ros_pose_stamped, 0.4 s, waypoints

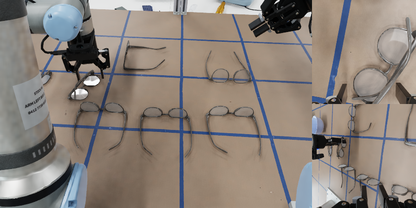R 463 -168 244, -2 74 -67, 11 -67 -74, 20. L 509 301 18, 1 0 -100, -23 97 0, 72. Camera -134 47 572, 69 4 -72, 6 -100 1
right_pose: {position: {x: 0.4629, y: -0.1682, z: 0.2437}, orientation: {x: -0.913, y: -0.054, z: -0.013, w: 0.404}}
right_gripper: {position: 0.0199}
left_pose: {position: {x: 0.5092, y: 0.3009, z: 0.0176}, orientation: {x: -0.116, y: 0.993, z: 0.002, w: 0.003}}
left_gripper: {position: 0.0721}

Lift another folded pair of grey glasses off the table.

right_pose: {position: {x: 0.4628, y: -0.1682, z: 0.2437}, orientation: {x: -0.913, y: -0.054, z: -0.012, w: 0.404}}
right_gripper: {position: 0.0201}
left_pose: {position: {x: 0.5074, y: 0.2995, z: 0.0108}, orientation: {x: -0.115, y: 0.993, z: 0.001, w: 0.001}}
left_gripper: {position: 0.0719}
